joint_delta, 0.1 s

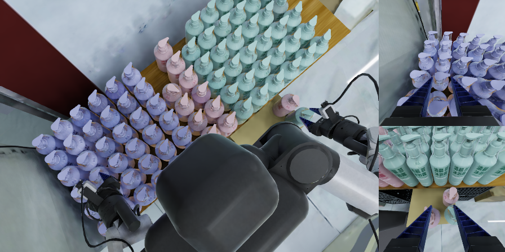R joints 60 -30 -24 -75 35 -50 -27, -38 -527 155, 74 -5 -67, -6 -100 0, 55. L joints 20 33 -22 -145 -16 64 46, 331 240 260, 80 7 -59, 9 -100 0, 49. Camera 119 -17 1230, 12 -12 -99, -69 -72 0

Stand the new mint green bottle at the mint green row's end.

R469502514585470489478501 L500500500500500500500501
